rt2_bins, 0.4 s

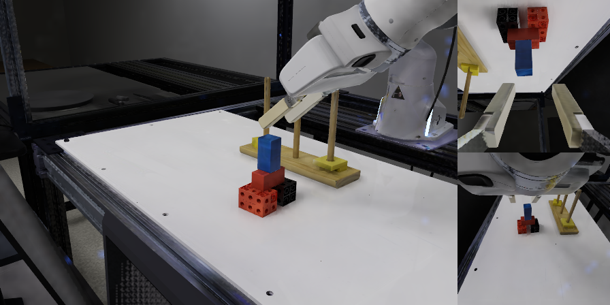R 591 115 171, 13 -71 -70, 99 14 5, 50. Camera 1068 589 352, -58 -74 -34, -79 62 0

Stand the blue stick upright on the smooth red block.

0 127 128 127 128 128 128 85
